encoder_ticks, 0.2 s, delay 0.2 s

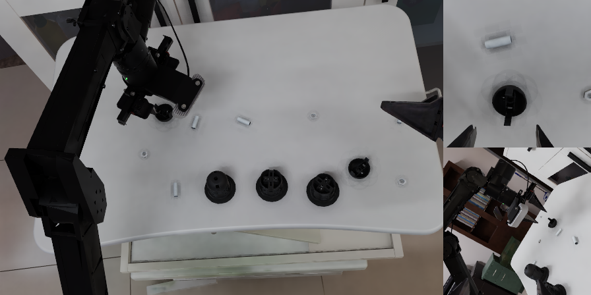R joints 4 96 46 65 -72 71, 357 -124 179, 28 96 4, 49 -11 -86, 49. L joints -6 123 126 -81 2 111, 442 252 68, 2 -5 -100, -91 42 -4, 48. Camera 0 11 849, 40 14 -90, 5 -99 -13
2094,3145,2571,2792,1225,2856,49,1979,3453,3479,1128,2066,3308,48

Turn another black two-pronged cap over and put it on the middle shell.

2094,3145,2571,2792,1225,2856,50,1968,3465,3476,1137,2025,3350,48
